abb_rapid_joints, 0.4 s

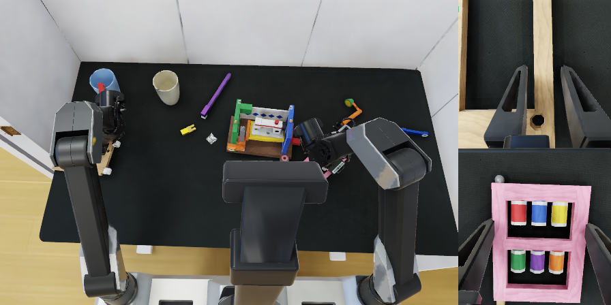R joints 25 121 -58 6 -35 68, 361 -251 17, 34 -37 -86, -73 -68 0, 83. L joints 7 128 -75 15 34 -71, 401 472 25, 10 59 -80, 99 -16 0, 33. Camera -30 40 968, 39 1 -92, 1 -100 -1
T_ROB_R: MoveAbsJ [25.4,120.7,-57.9,6.3,-34.7,68.4], vmax, fine, tool0;
T_ROB_R: g_MoveTo 83.4;
T_ROB_L: MoveAbsJ [6.6,127.8,-75.1,14.8,33.9,-70.9], vmax, fine, tool0;
T_ROB_L: g_MoveTo 33.3;

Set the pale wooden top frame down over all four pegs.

T_ROB_R: g_MoveTo 42.4;
T_ROB_L: MoveAbsJ [6.9,128.3,-74.9,14.1,33.8,-70.6], vmax, fine, tool0;
T_ROB_L: g_MoveTo 34.2;
